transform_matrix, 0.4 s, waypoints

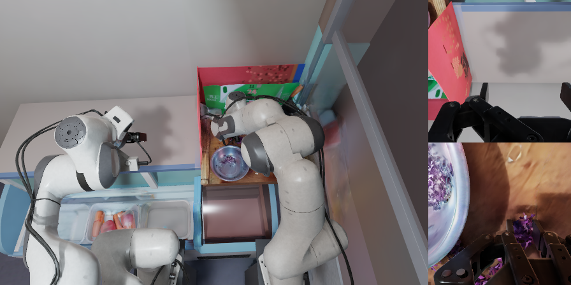R 576 -73 16, -1 0 -100, 97 26 -1, 28. L 345 314 405, 48 0 -88, -3 100 -2, 87. Camera -102 -1 1136, 51 2 -86, 0 -100 -2
right matrix: -0.257 0.966 -0.006 0.576 0.966 0.257 0.001 -0.073 0.003 -0.006 -1.000 0.016; gripper: 0.028
left matrix: -0.876 -0.034 0.481 0.345 -0.038 0.999 0.002 0.314 -0.481 -0.017 -0.876 0.405; gripper: 0.087

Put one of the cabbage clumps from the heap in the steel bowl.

right matrix: -0.194 0.981 -0.009 0.566 0.980 0.194 0.033 -0.071 0.035 -0.002 -0.999 0.080
